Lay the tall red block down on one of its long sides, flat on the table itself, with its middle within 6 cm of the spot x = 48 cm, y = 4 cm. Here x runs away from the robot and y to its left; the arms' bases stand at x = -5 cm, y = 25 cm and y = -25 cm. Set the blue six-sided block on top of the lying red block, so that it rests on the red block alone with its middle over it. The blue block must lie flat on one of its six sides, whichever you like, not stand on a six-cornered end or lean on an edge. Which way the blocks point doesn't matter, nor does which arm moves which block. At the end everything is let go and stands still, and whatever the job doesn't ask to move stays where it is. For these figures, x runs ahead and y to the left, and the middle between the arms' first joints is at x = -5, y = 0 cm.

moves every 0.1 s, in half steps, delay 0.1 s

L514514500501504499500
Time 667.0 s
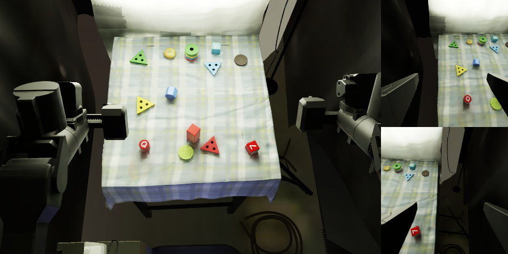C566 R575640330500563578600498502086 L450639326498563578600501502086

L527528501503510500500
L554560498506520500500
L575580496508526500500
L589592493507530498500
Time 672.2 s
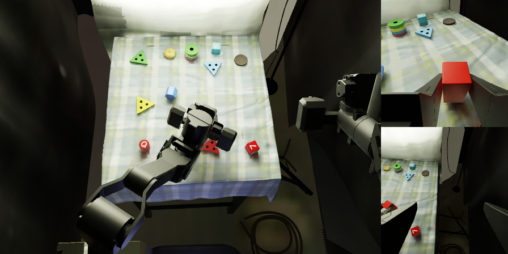C566 R575641330500563578600498502086 L517700353533552579590509457025

L496476510506526558490
L493482510506530561490
L492486512505530559490
L493490513503532558490
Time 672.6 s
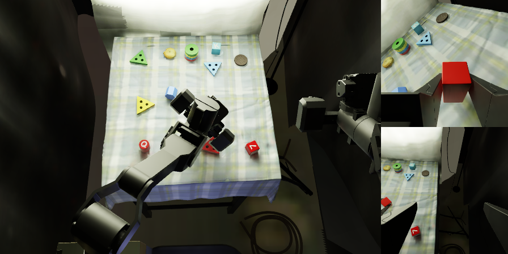C566 R575641330500563578600498502086 L517696354526561575569543442025

L492492514502532559490
L489498515502532559490
L489500515501536558490
L491504516499538557490
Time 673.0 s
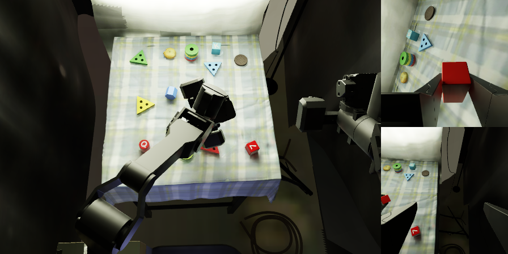C566 R575641330500563578600498502086 L515695357517568571531565431025

L489506517496538557490
L491508516495538555490
L489510515495540555490
L489514515493540554490
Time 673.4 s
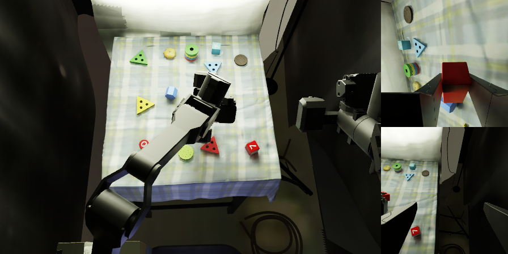C566 R575641330500563578600498502086 L513697359508575566486566426025

L489514517492542553490
L489516515489544553490
L492516512488544551490
L492518512486546550490
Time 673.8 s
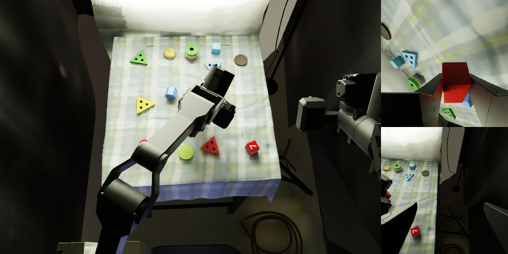C566 R575641330500563578600498502086 L510700362499580560443549434025

L493520510485546549490
L493518510483546547490
L496516507483546547490
L497510503487536534490
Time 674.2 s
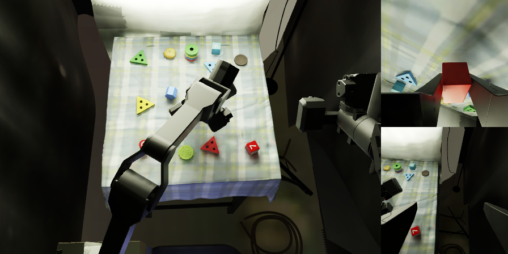C566 R575641330500563578600498502086 L508704364490585552413518454025

L496508502491524522490
L500504503496510507490
hold
hold
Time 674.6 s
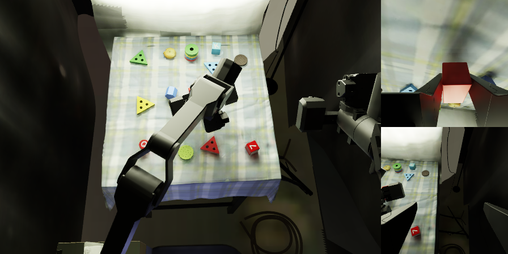C566 R575641330500563578600498502086 L508705364487586549406504467025

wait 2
L500510500
L500518500
L500526500
L500528500
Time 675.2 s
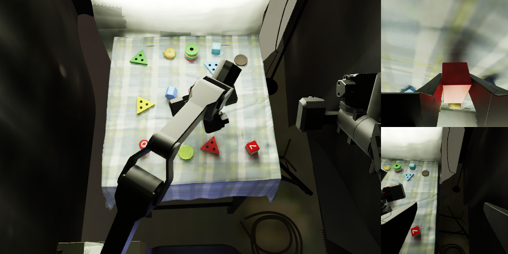C566 R575641330500563578600498502086 L508707364487586549406504467025

L500520500
L500512500
L500504500
hold
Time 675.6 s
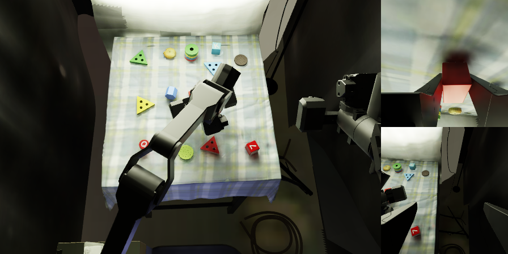C566 R575641330500563578600498502086 L508711364487586549406504467025

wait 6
L500500500500500500530
L500500500501500501530
L500502500500500500528
L500502500500500500507
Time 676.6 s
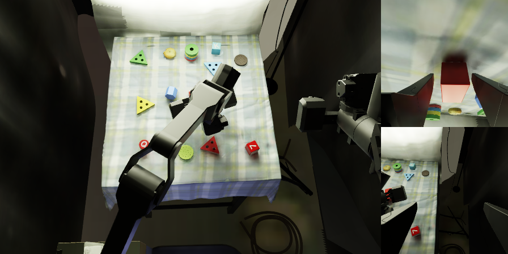C566 R575641330500563578600498502086 L508711364487586549406504467052

hold
hold
hold
hold
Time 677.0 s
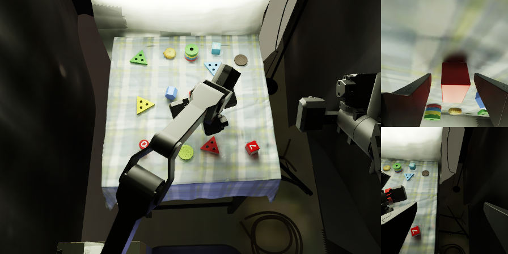C566 R575641330500563578600498502086 L508711364487586549406504467053

hold
L498472493500502500511
L497446486500502500511
L466422487496512502516
L436412492492522503510
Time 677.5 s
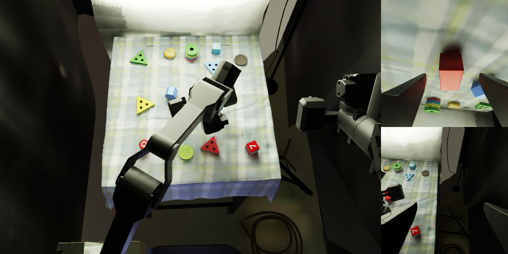C566 R575641330500563578600498502086 L507704363487586549405504469068

L406444510489544503517
L398480525490562502510
L426506521493556502506
L459504514500540500500
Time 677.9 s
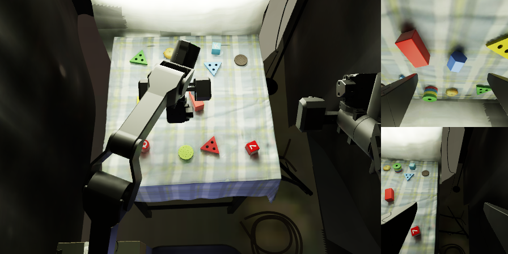C566 R575641330500563578600498502086 L489695365501589545400502499087

L493502504501520499500
L499498501500508500500
hold
hold
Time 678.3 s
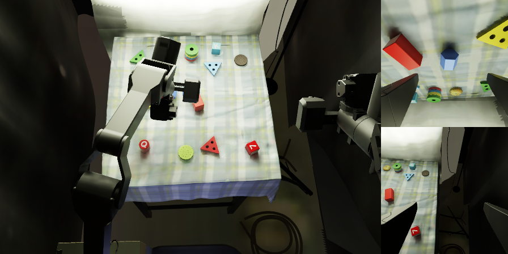C566 R575641330500563578600498502086 L486695367508589545401503513086

hold
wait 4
L502514507
L502526513501504499500
L501546520501508499488
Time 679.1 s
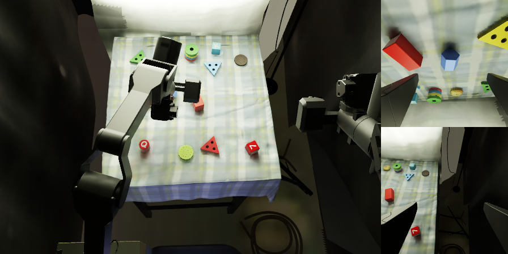C566 R575641330500563578600498502086 L486696367508589545401502513086

L504558525500512500488
L504556525500510500492
L504550525500508500500
L503534520500504500491
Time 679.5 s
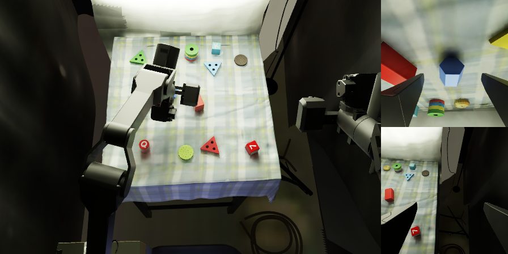C566 R575641330500563578600498502086 L487707372511589544402503519068

L502522513
L500508506
hold
hold
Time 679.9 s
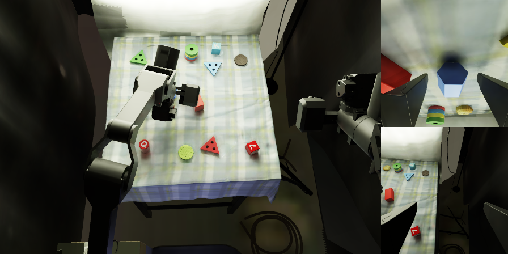C566 R575641330500563578600498502086 L487711374512589544402503520062

hold
hold
L501500499500500500460
L500500500500500500460
L499500499500500500460
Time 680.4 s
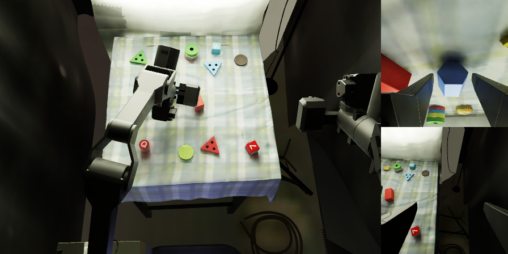C566 R575641330500563578600498502086 L487711374512589544402503520039

L501500501501500501470
L499502499500500500471
L499498501500500500471
L500500500500500500471
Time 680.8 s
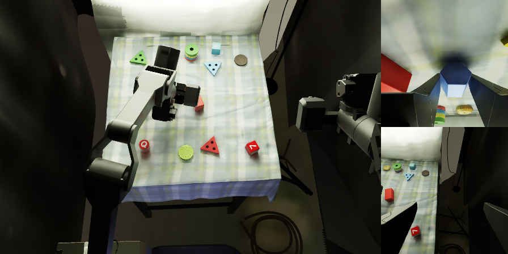C566 R575641330500563578600498502086 L487711374512589544402503520030

L504480498
L505466494
L525434485
L542410476500502500490
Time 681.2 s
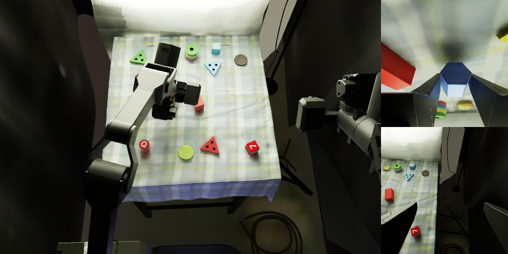C566 R575641330500563578600498502086 L488706373512589544402503520030

L560418465
L569434461500504500490
L561470467
L550490473
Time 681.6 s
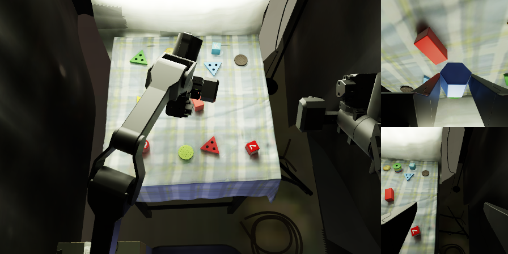C566 R575641330500563578600498502086 L500692367513589544403503523030

L528510485
L515514492
L506508497
L501504499
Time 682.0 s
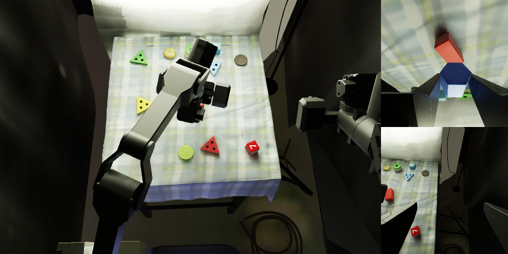C566 R575641330500563578600498502086 L506693364513589544403502523030

hold
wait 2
L500500506
L502504510
L506518517501498499490
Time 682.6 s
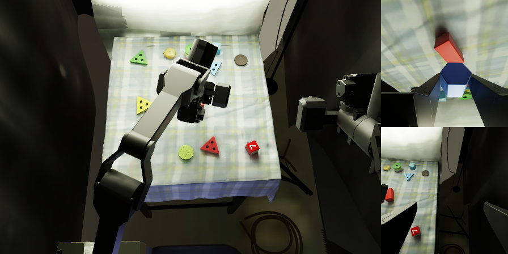C566 R575641330500563578600498502086 L506693364513589544403502523030

L506534517
L503544514
L503546508
L503538503
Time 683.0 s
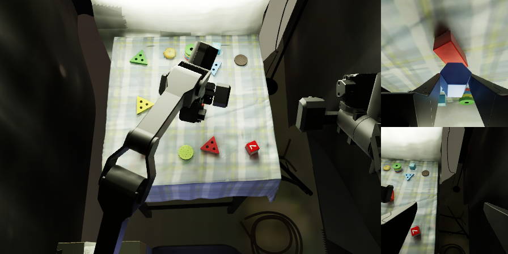C566 R575641330500563578600498502086 L507699367513589545402503522030

L501528501
L500512500
L500506500
L500500500
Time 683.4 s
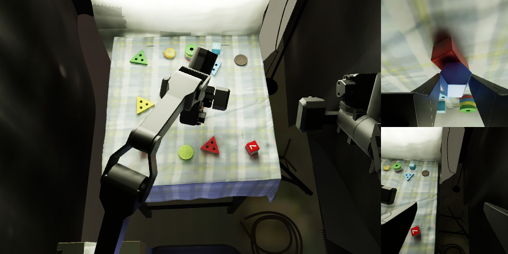C566 R575641330500563578600498502086 L507704368513589545402503522030

L501502499
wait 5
L500500500499500499530
L500500500499500499530
L501498501501502499528
L500502500500500500508
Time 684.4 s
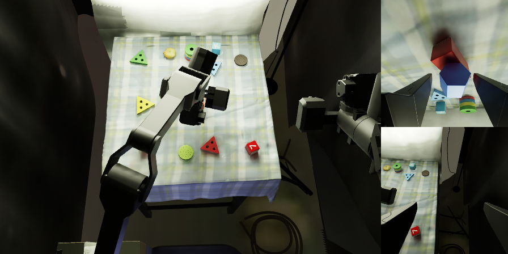C566 R575641330500563578600498502086 L507704368513589544402503522057

hold
hold
hold
hold
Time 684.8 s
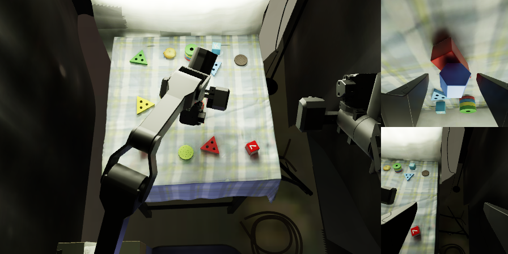C566 R575641330500563578600498502086 L507704368513589544402503522060

L500490494
L498482490
L494456480
L495430473
L492414468
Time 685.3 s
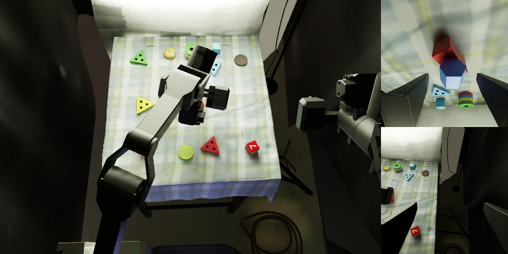C566 R575641330500563578600498502086 L506698365513589544402503522060

L492410468
L492432476
L495456485
L498482493
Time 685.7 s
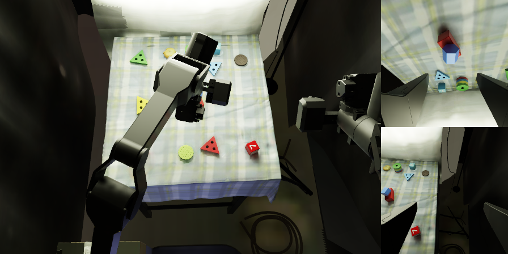C566 R575641330500563578600498502086 L505683360513589544403504522060

L500494497
hold
hold
hold
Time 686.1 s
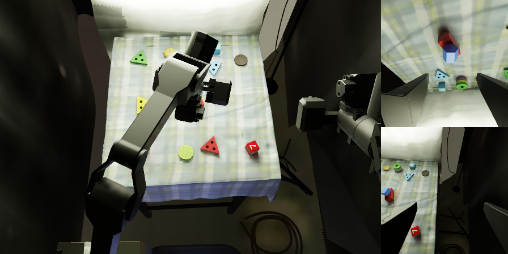C566 R575641330500563578600498502086 L505681359513589544402504522060

hold
hold
hold
hold
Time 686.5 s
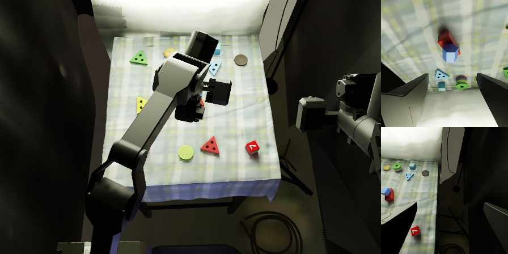C566 R575641330500563578600498502086 L505681359513589544402504522060

hold
hold
hold
hold
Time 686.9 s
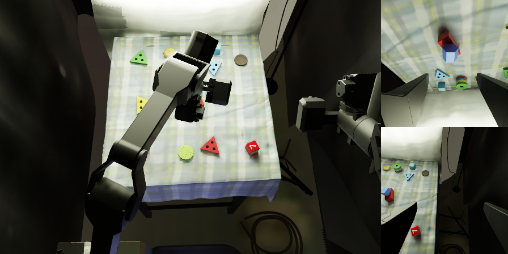C566 R575641330500563578600498502086 L505681359513589544402504522060

hold
hold
hold
hold
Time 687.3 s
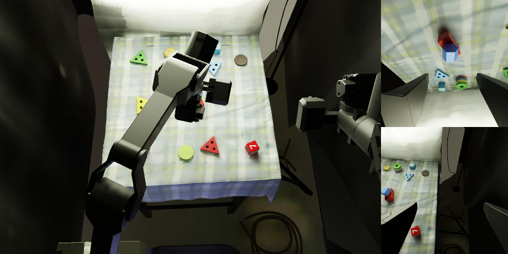C566 R575641330500563578600498502086 L505681359513589544402504522060

done
